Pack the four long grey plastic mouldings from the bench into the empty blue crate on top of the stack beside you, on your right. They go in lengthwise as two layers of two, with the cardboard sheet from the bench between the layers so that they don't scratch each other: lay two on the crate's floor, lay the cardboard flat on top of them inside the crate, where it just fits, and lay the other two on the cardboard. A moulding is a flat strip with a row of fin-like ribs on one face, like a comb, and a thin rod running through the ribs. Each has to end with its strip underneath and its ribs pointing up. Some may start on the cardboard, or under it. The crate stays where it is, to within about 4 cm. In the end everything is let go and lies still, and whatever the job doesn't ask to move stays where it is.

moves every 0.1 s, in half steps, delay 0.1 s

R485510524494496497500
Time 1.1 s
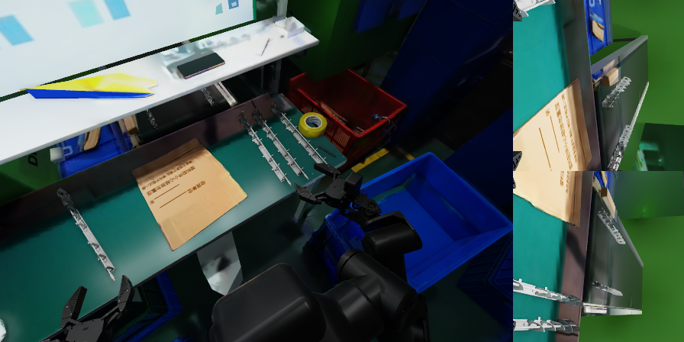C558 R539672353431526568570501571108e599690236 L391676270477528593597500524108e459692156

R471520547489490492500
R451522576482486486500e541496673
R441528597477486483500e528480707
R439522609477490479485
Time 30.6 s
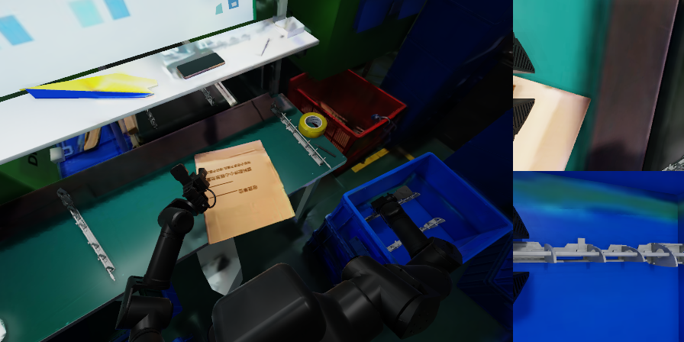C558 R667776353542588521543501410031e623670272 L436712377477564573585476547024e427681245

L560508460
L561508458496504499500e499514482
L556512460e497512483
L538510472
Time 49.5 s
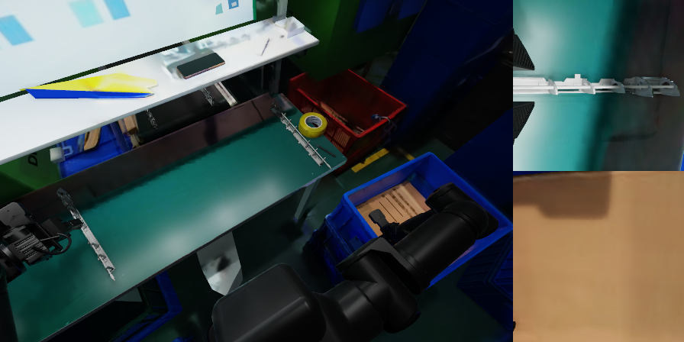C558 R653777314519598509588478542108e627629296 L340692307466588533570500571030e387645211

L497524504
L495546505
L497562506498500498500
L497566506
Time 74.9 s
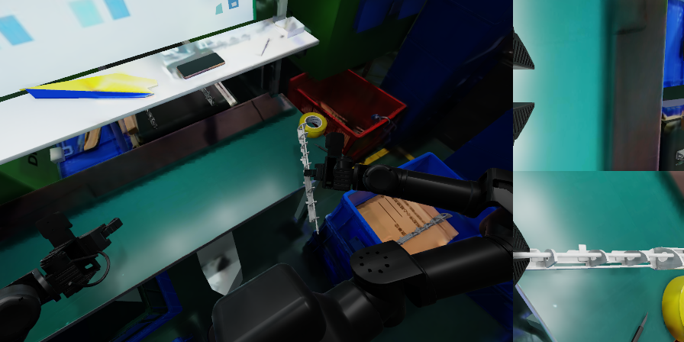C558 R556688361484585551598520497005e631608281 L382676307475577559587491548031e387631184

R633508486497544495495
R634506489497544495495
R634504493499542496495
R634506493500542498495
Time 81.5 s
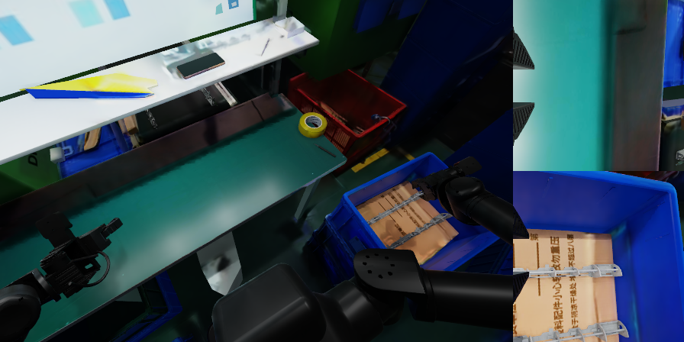C558 R668701349535588532543515411031e634603255 L382676307475577559587491548031e387631184

R501420504
R500458502
R504484501
hold
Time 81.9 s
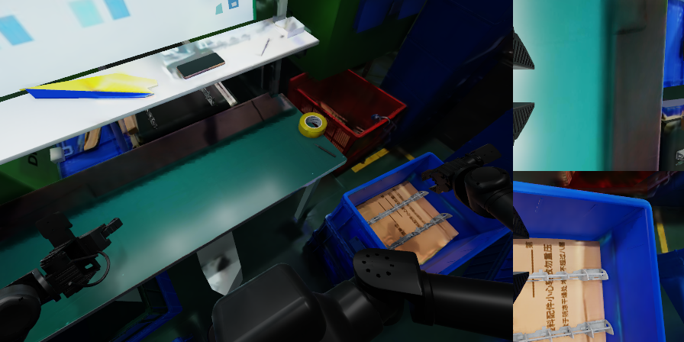C558 R668688349536588533543516411031e633598251 L382676307475577559587491548031e387631184

hold
hold
hold
hold
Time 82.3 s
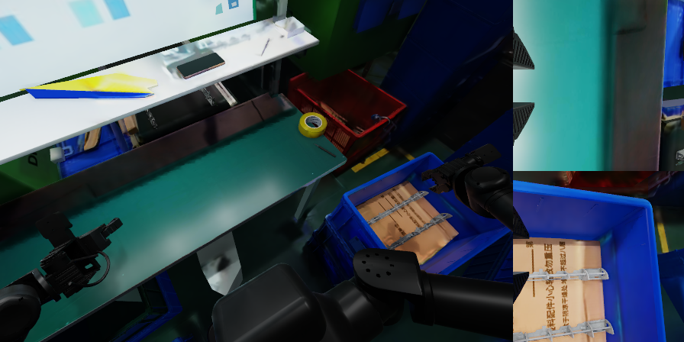C558 R668688349536588533543516411031e633598251 L382676307475577559587491548031e387631184

hold
hold
hold
hold
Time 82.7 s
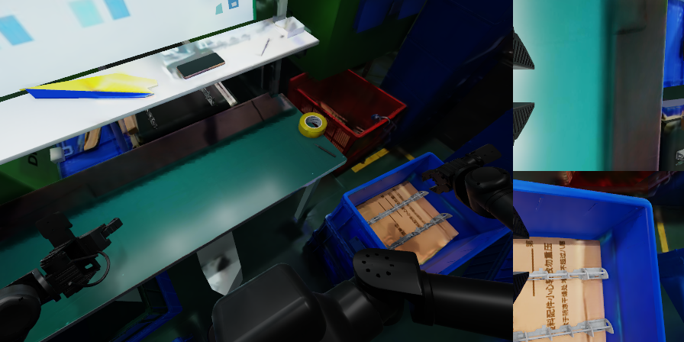C558 R668688349536588532543515411031e633598251 L382676307475577559587491548031e387631184

hold
hold
hold
hold
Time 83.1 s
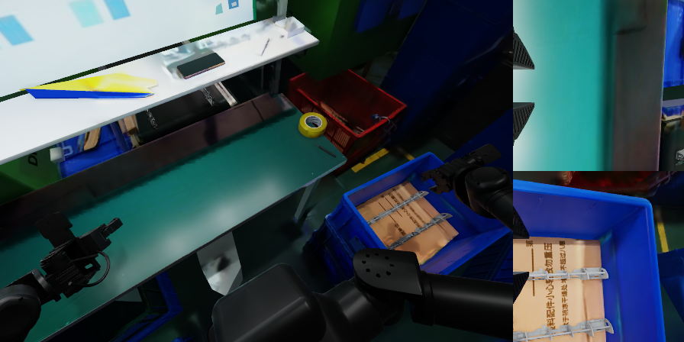C558 R668688349536588532543515411031e633598251 L382676307475577559587491548031e387631184

done
